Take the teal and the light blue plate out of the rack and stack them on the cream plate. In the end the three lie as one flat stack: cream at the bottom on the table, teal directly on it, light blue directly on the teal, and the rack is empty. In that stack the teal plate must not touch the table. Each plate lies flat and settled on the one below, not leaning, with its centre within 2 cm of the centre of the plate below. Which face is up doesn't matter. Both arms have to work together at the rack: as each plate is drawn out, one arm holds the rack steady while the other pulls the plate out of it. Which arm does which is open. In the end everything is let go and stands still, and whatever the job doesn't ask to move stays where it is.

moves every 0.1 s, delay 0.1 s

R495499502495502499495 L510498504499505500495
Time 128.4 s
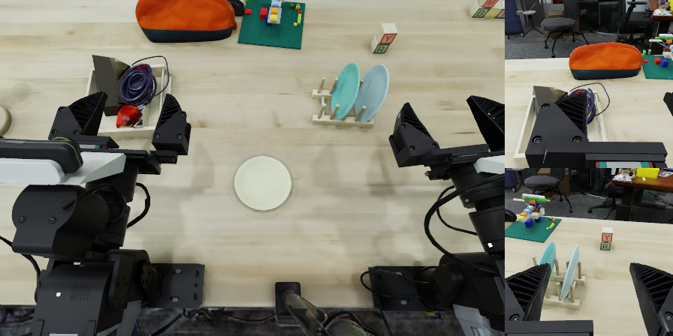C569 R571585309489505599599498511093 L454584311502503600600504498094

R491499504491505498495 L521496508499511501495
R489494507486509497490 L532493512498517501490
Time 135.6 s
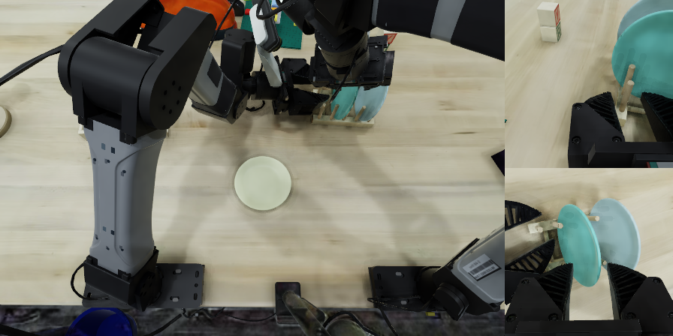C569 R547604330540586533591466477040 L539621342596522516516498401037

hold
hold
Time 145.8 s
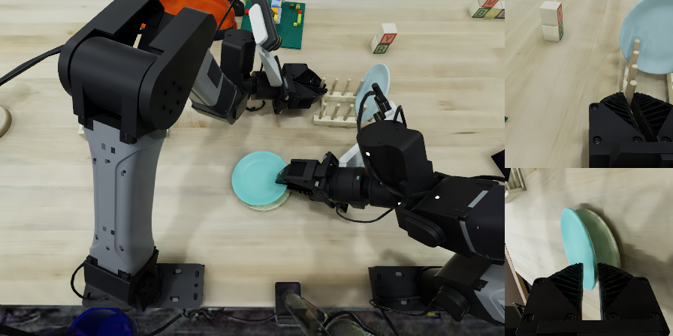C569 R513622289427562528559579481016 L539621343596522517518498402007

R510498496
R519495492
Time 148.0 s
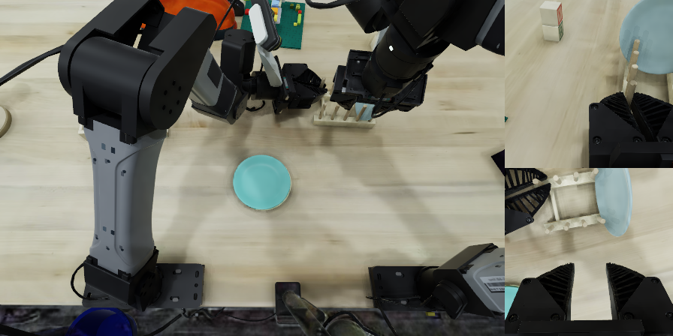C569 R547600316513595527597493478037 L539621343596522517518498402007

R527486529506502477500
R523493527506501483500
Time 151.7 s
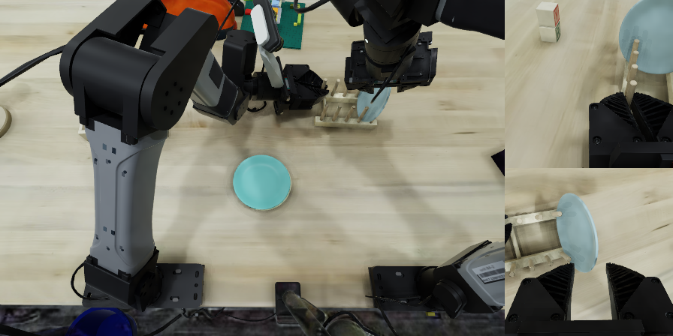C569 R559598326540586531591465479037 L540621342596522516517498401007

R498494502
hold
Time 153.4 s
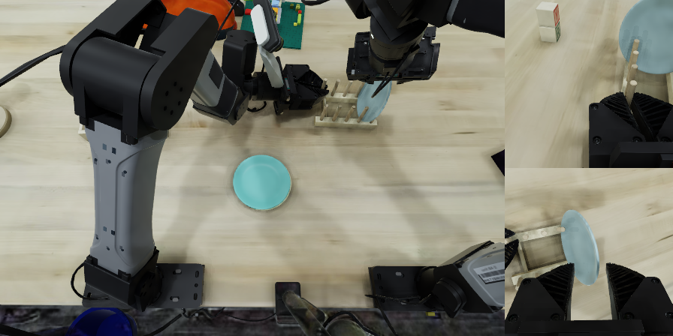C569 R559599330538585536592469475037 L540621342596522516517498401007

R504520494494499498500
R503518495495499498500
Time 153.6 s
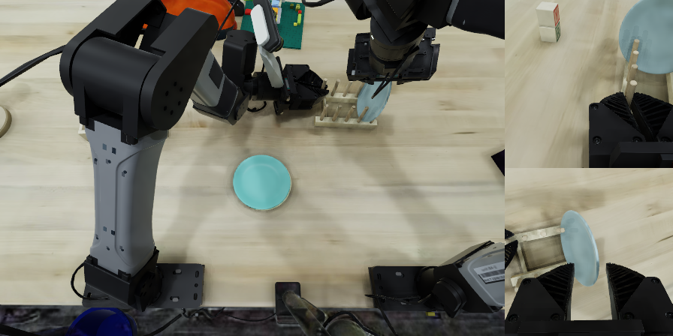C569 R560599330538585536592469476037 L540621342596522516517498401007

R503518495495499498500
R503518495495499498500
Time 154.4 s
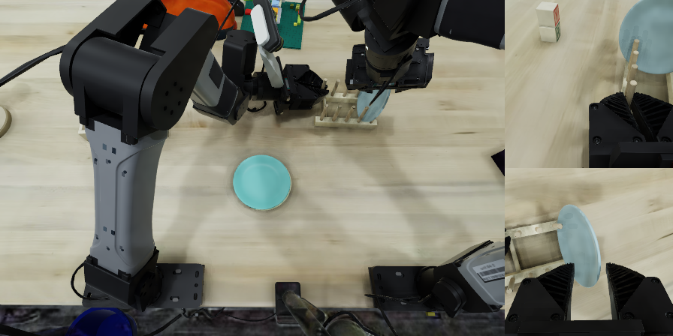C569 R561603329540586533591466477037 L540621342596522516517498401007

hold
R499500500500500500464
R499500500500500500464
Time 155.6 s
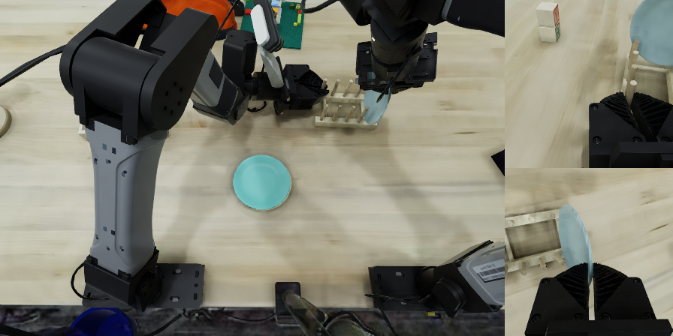C569 R562600326541587528591464479004 L540621342596522516516498401007

R498447503507500502497
R498460504507500502497
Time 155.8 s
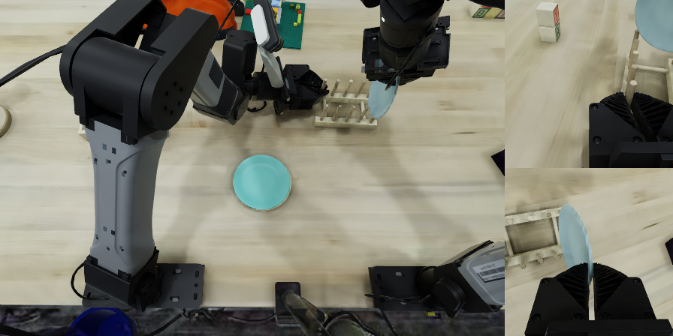C569 R562593325541587527591463480004 L540621342596522516516498401007

R498472504507500502497
R499480503506501502497
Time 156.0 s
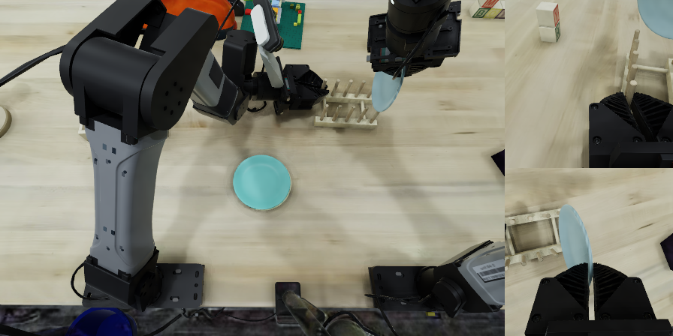C569 R561589326541587528591464479004 L540621342596522516516498401007

R500482502505501502497
R500481502506501502497
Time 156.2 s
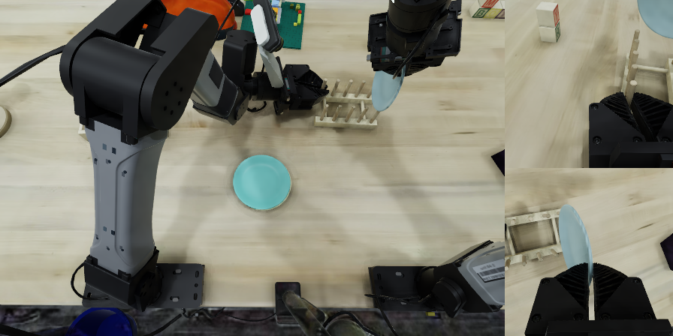C569 R561589326541587528591464479004 L540621342596522516516498401007

R499482502506500502497
R499484502505500502497
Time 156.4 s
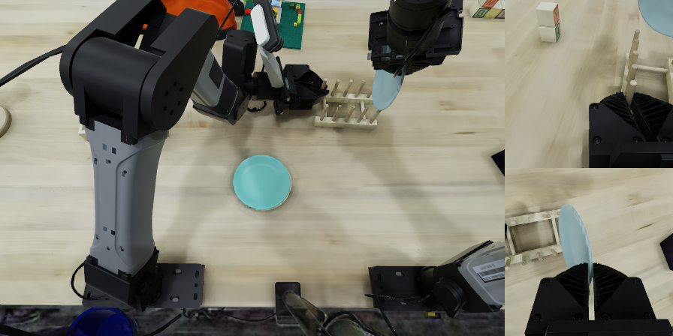C569 R561588326540587529591465479004 L540621342596522516516498401007

R500487502504501501497
R501493501
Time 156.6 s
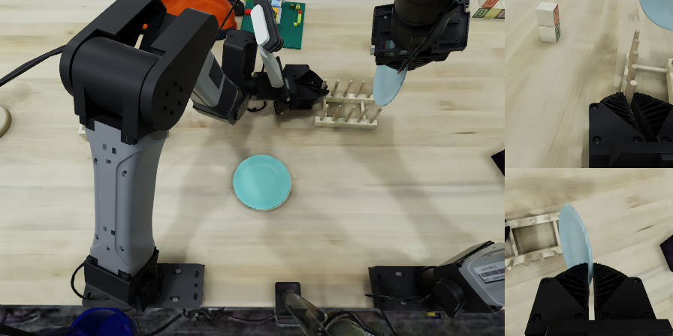C569 R561585326539586531592466478004 L540621342596522516516498401007

hold
hold
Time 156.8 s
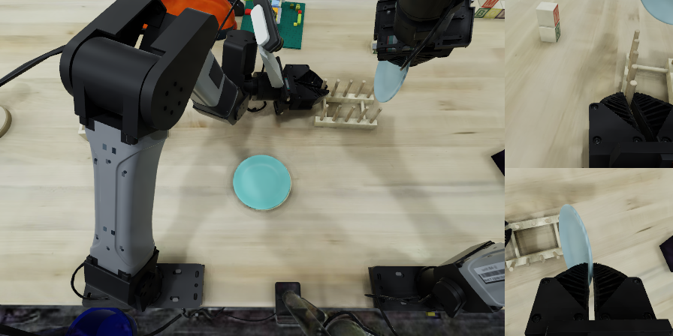C569 R561584327539586532592467477004 L540621342596522516516498401007

hold
R492499495499499505497
R484497491499499511497
R472496486499498518497
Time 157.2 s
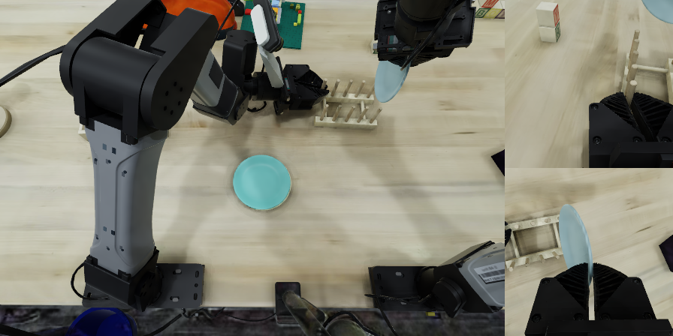C569 R561584326538587532592468477004 L540621342596522516516498401007

R463496482499498524497
R457500479498497527497
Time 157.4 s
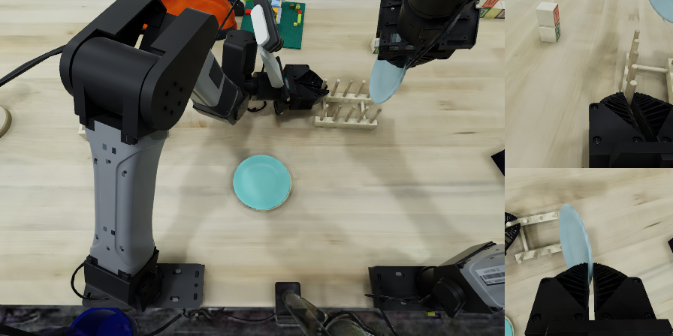C569 R559582324531589533594476476004 L540621342596522516516498401007

R453505477497497528497
R453514474496496528497
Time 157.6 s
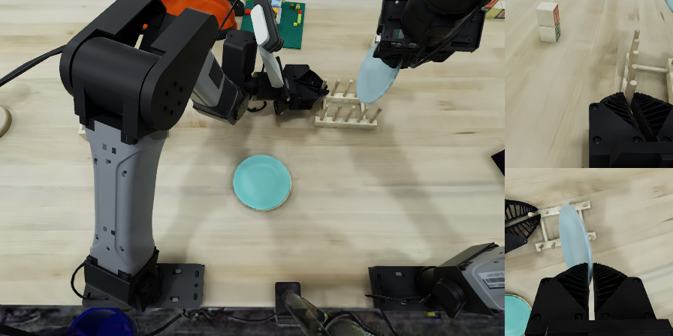C569 R553580322519592535597489476004 L540621342596522516516498401007

R453521471494496528497
R454525468493495528497
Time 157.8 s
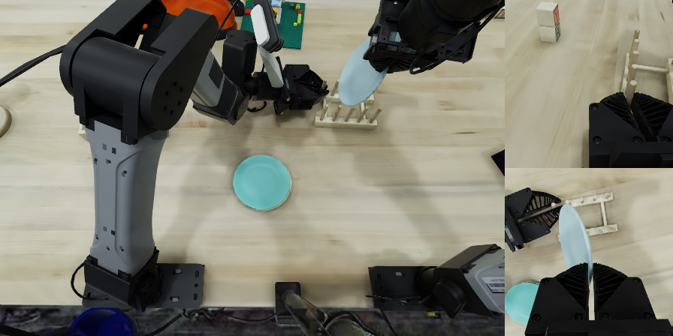C569 R548580319506593537597503477004 L540621342596522516516498401007

R454525467492495528497
R455528465492495527497 L500500500500500500527
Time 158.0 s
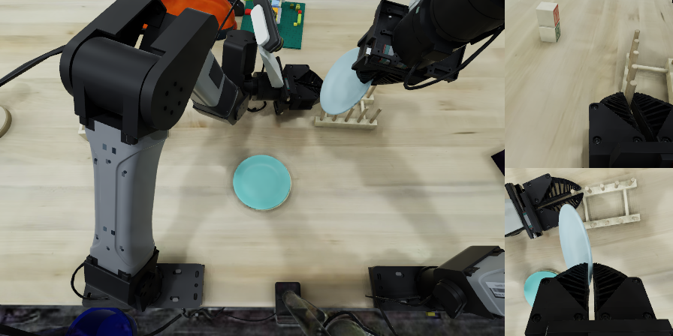C569 R542583316493593537596516478004 L540621342596522516516498401007

R456530464492495527497 L500499500500500500527
R467525470492495520497 L500498500501501500517
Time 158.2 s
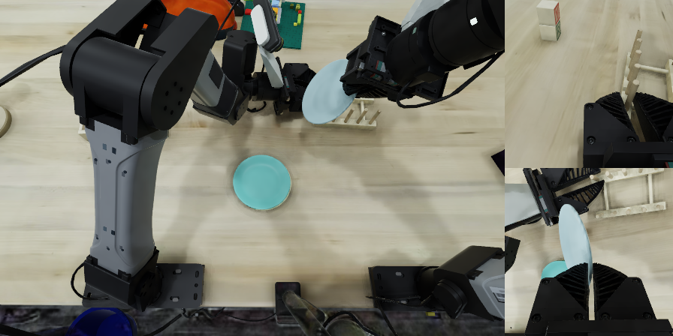C569 R537586312480591537593529479004 L539622342596522516517497402024

R469526469492495519497 L501496499
R467528470494495521497 L502495499
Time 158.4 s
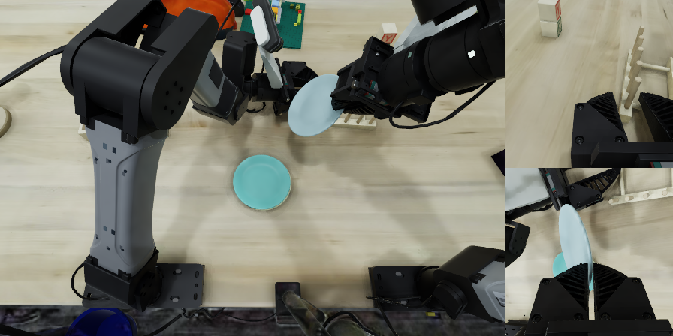C569 R533589308470589536590539479004 L539623342596523516518496402032

R472527470493495517497 L502495499
R474530467492495517497 L496492498
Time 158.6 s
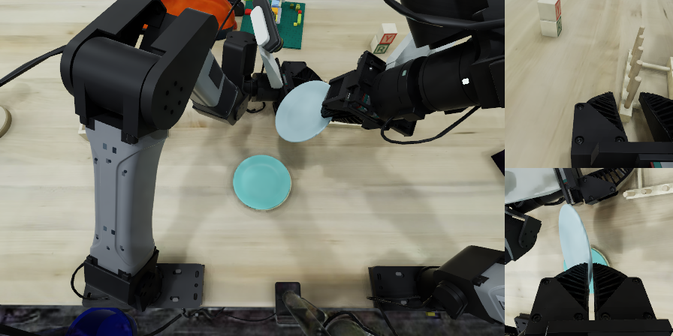C569 R529592306461585536586548480004 L539623342596523516518496402032

R472532468493495519497 L490489497
R476533467492495517497 L489488497
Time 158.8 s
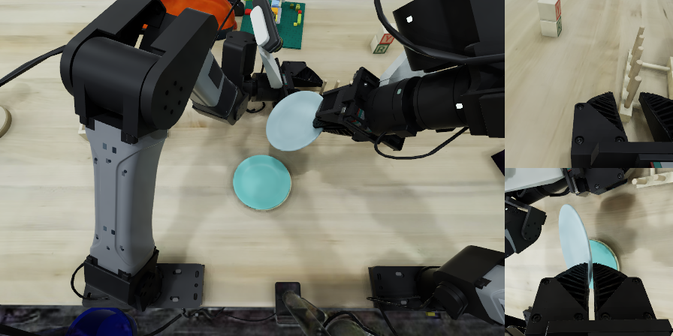C569 R526595303453581536581555481004 L538623342596523516518496402032

R478534466491494515497 L488481496503501499500
R479532469493494515497 L490472496504502498500
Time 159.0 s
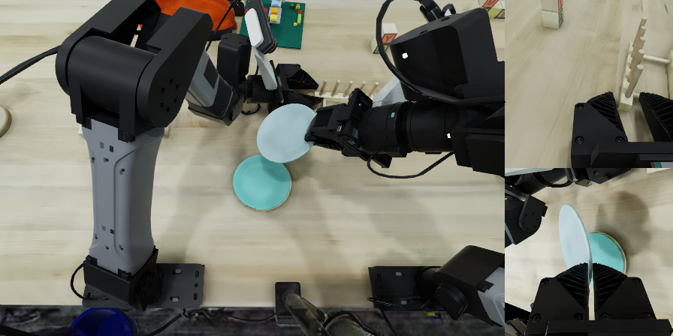C569 R523600300446577535576562481004 L536625342596525517519494402032

R481531469493494513497 L491467496505503498500
R484529470492495511497 L493465498507503497500
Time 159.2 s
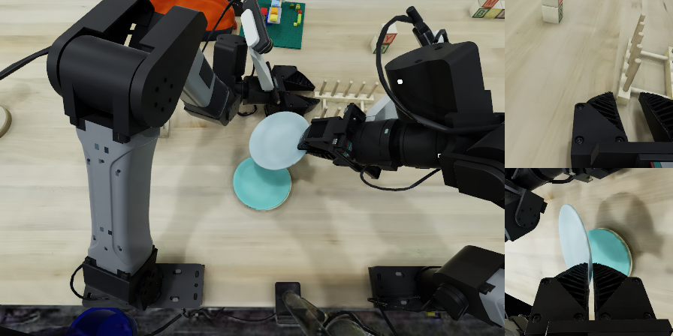C569 R520603297440572535571568482004 L534624341595525516519492402032

R488522475493495508497 L496469498507503497500
R490519478493495506497 L497473496506502498506
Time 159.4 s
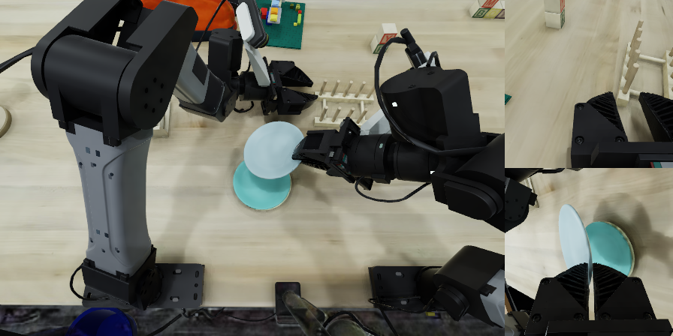C569 R518607294436569534568571481004 L532621342596524516519493402032

R491517480495495506497 L497475496505502498506
R491517481495495505497 L496474497505502498500
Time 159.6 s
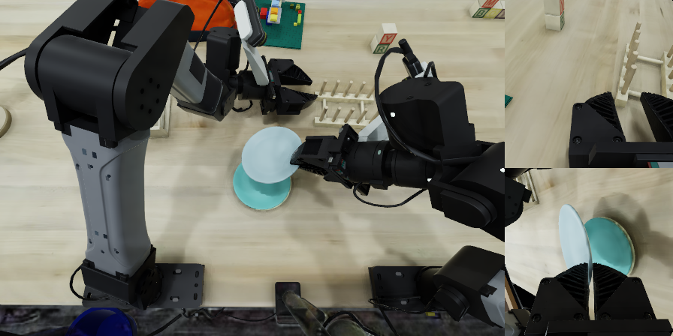C569 R517608293434567533565573481004 L532620341596524516518493402037

R493519480495495504497 L496474498505502498500
R493517481495495504497 L497474498505502498500
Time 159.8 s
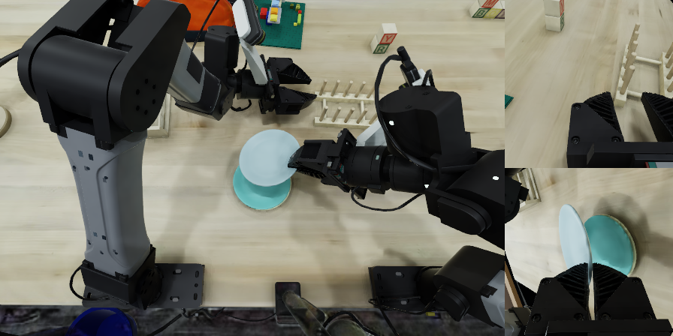C569 R517609292432566533563575481004 L531619341596524516518493402038

R493517481495495504497 L498474497506502498500
R493517482496495504497 L497475497506502498500
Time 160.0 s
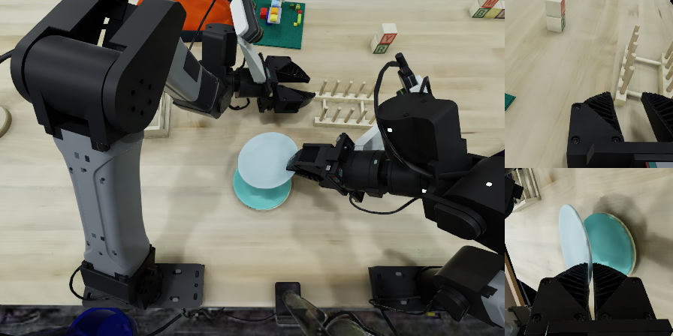C569 R516611291431565533562576480004 L530618341596524516518493402038

R494515483496495503497 L498477497505502498500
R496514484495495501497 L499478497505502498500
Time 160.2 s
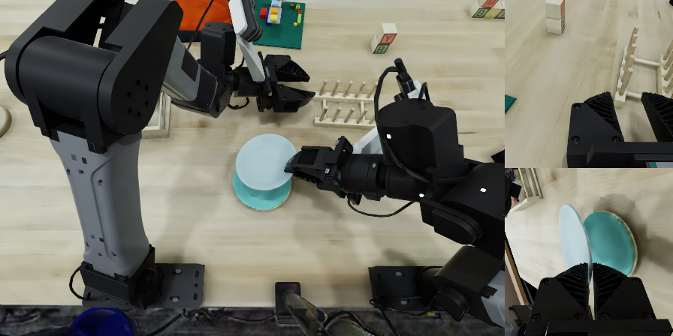C569 R515611291430563533560577481004 L530617341596524516518493402038

R497512485496495501497 L500480497505502499500
R497511486496495501497 L500480497505502499500
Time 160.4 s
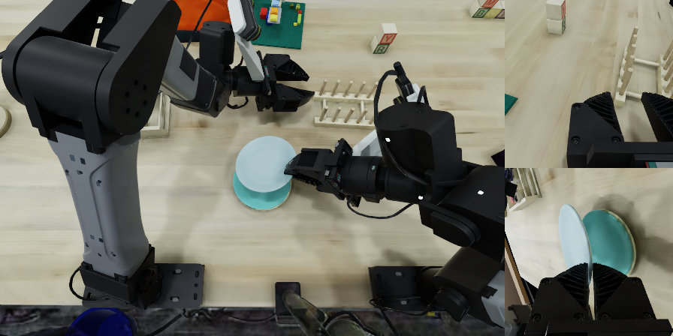C569 R515612290430563533560578480004 L530617341596524516518493402038

R497511486496494501497 L501479498505502498500
R496510487497494501497 L501479498506502498500
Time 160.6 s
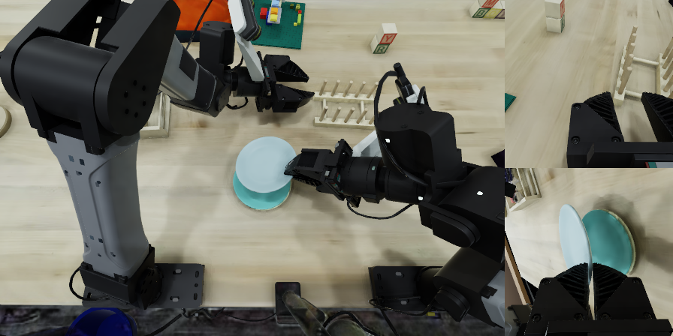C569 R515612290429563532560578480004 L530617341596524516518493402038

R497508489497495500497 L501483499505502498500
R498507492498497499497 L500491499503501499500
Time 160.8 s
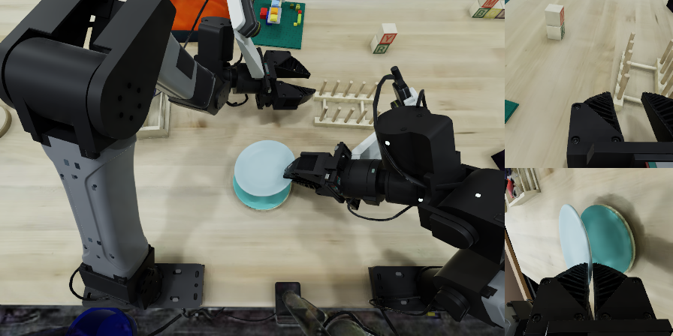C569 R515613288428562530559578480004 L530614341596523516517496402038

R499505496 L500498499
R501504498
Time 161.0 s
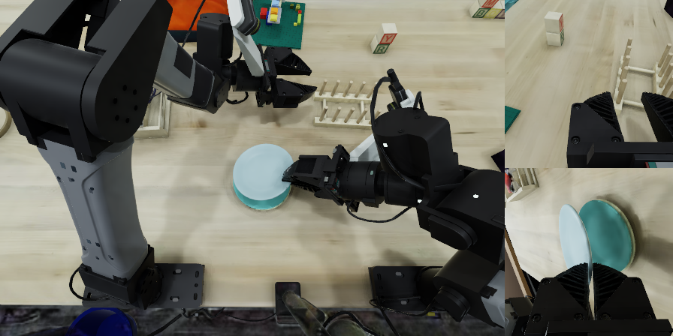C569 R514614287427563528559578480004 L530612341596522515516497401038

R501502500
hold
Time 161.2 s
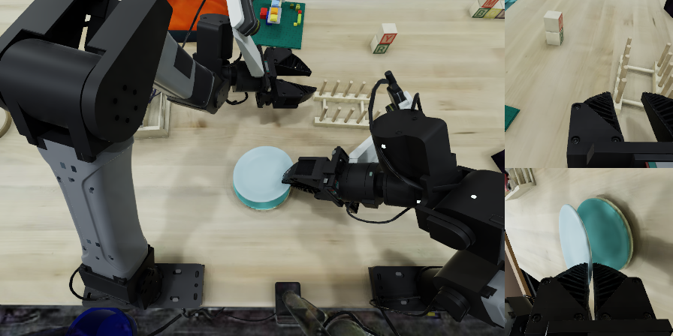C569 R514614287427563528560578480004 L530612340596522515516497401038

hold
R499506501
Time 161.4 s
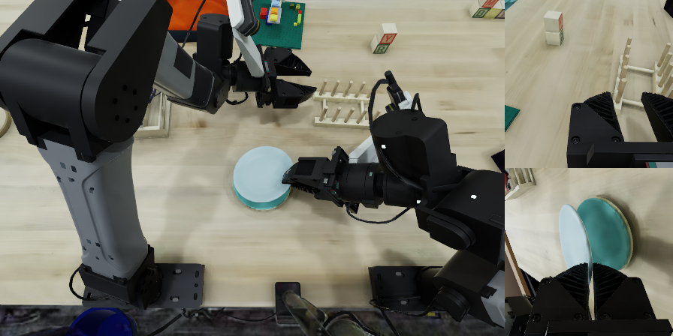C569 R514614287427563528560578480004 L530612340596522515516497401038

R499511502
R499513501
